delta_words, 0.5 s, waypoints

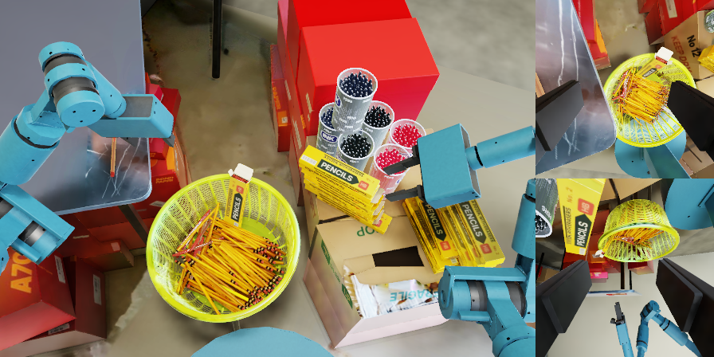R 253 760 416, -74 67 4, -6 0 -100, 54. L -234 713 491, 15 96 23, 99 -13 -11, 72. Camera 1507, 0 87 49, 100 0 0

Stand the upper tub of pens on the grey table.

R left 4 up 1 tipaway 0 open 1 L right 147 down 4 away 30 tipaway 23 cw 19 tipright 10
